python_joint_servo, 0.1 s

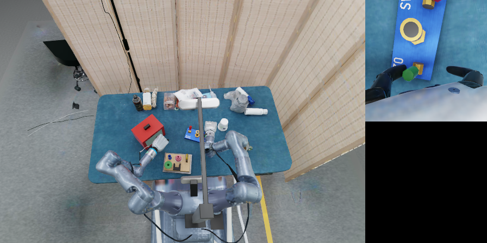R joints 86 -95 8 -82 24 71 -44, 479 -121 61, 4 26 -97, 98 -17 0, 64, tips -5 85 132, -15 137 148, -20 78 90, -37 79 82, -54 81 72. L joints -48 -77 6 -102 61 61 60, 392 192 68, 19 5 -98, 69 -71 10, 64, tips 3 84 136, 18 136 152, 19 79 82, 36 83 73, 54 83 67. Camera -119 46 1397, 46 -1 -89, -4 -100 -2
right.servo_j([1.504, -1.655, 0.141, -1.439, 0.411, 1.235, -0.769])
right.gripper.move(0.064)
right.move_thumb(-0.005, 0.085, 0.132)
right.move_index(-0.015, 0.137, 0.148)
right.move_middle(-0.020, 0.078, 0.090)
right.move_ring(-0.037, 0.079, 0.082)
right.move_little(-0.054, 0.081, 0.072)
left.servo_j([-0.833, -1.352, 0.098, -1.774, 1.072, 1.072, 1.048])
left.gripper.move(0.064)
left.move_thumb(0.003, 0.084, 0.136)
left.move_index(0.018, 0.136, 0.152)
left.move_middle(0.019, 0.079, 0.082)
left.move_ring(0.036, 0.083, 0.073)
left.move_little(0.054, 0.083, 0.067)

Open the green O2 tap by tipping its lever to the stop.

right.servo_j([1.495, -1.646, 0.139, -1.398, 0.412, 1.192, -0.787])
right.gripper.move(0.073)
right.move_thumb(-0.005, 0.085, 0.131)
right.move_index(-0.015, 0.136, 0.148)
left.servo_j([-0.709, -1.405, 0.147, -1.780, 1.141, 1.217, 1.156])
left.gripper.move(0.060)
left.move_thumb(0.003, 0.085, 0.136)
